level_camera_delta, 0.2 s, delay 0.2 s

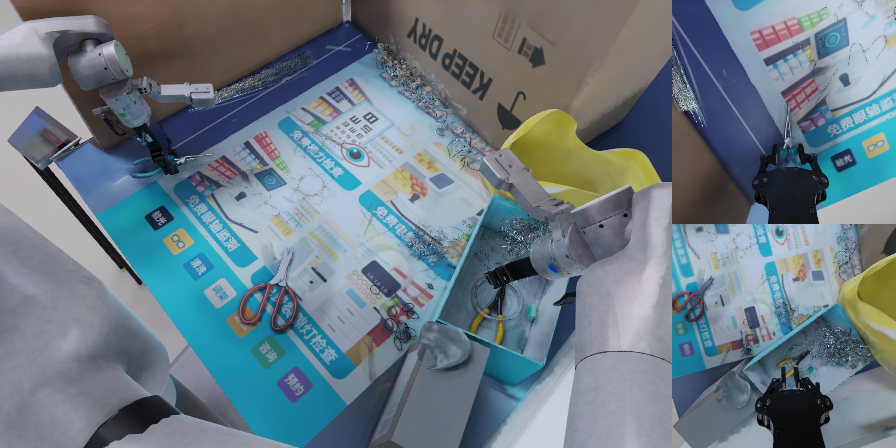R 244 648 315, -15 94 30, 89 0 45, 15. L -347 779 641, 16 99 4, 25 0 -97, 40. Camera 806, 0 85 53, 100 0 0

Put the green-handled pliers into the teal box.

R500500500500500500501 L502468503501500499460
